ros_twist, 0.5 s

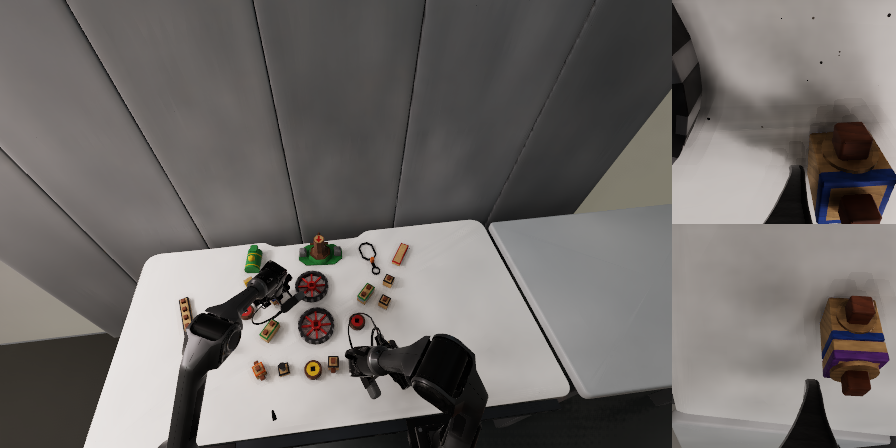R 203 -235 72, 19 -56 -81, 94 33 0, 45. L 463 140 29, 18 18 -97, -64 77 2, 52. Camera -75 -47 1007, 65 -4 -76, -9 -100 -3

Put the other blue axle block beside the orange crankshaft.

right_twist: {linear: {x: 0.000, y: 0.000, z: 0.000}, angular: {x: 0.00, y: 0.00, z: 0.00}}
right_gripper: {position: 0.045}
left_twist: {linear: {x: 0.001, y: 0.002, z: -0.009}, angular: {x: 0.00, y: 0.00, z: 0.00}}
left_gripper: {position: 0.053}
